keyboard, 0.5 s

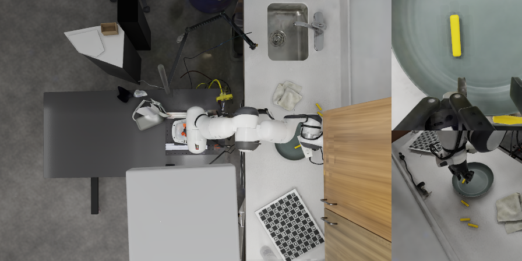R 706 1923 -6, -1 100 0, -37 -1 93, 48. Camera 2010, 1 100 2, 100 -1 0

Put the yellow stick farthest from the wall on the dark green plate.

> d43 f47 w56 e4 z34
